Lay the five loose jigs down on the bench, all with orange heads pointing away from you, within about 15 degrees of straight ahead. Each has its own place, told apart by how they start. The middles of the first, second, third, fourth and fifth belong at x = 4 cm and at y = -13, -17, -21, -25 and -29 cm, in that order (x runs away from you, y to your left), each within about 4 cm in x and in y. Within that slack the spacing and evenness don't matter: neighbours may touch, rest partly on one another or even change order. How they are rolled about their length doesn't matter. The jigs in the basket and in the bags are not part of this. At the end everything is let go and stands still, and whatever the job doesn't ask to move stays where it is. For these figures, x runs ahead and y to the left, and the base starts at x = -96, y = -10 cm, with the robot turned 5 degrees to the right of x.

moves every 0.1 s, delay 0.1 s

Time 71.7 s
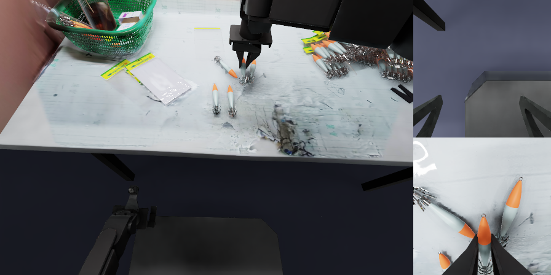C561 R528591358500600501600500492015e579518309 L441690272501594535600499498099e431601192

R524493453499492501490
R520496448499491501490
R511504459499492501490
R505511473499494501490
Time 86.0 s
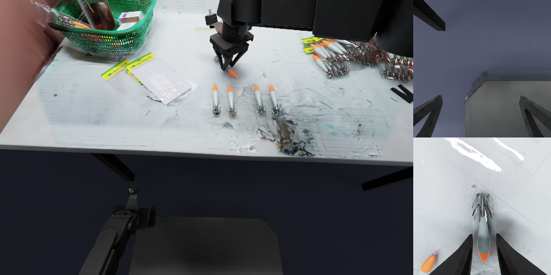C561 R516598364498600501581501559029e565517312 L441690272501594535600499498099e431601192

R500503499
R501503498
R500502498
hold
hold
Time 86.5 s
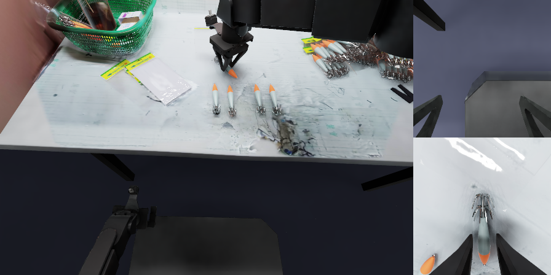C561 R516599364498600500581501559029e565517312 L441690272501594535600499498099e431601192

hold
R500500499500500500471
R500500499500500500471
R501500499500500500484
R501499500500500500486
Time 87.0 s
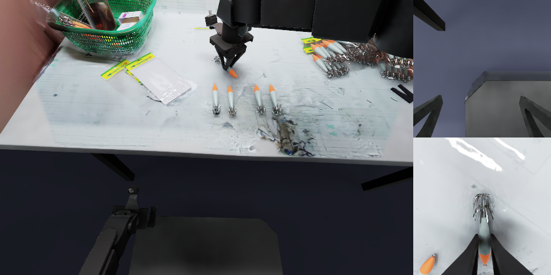C561 R516599364499600500581501559015e565517312 L441690272501594535600499498099e431601192

R501492500500500500486
R501486500500500500486
R499474499
R499465501501498500490
R502466503502487501490e507473498
R503473501502477502490
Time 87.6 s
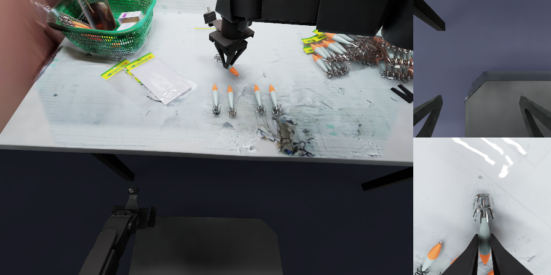C561 R516594362500600498577501564015e566514312 L441690272501594535600499498099e431601192

R509486495502466500490
R511492492502456500490
R511492491501453500490
R510489495502454500490
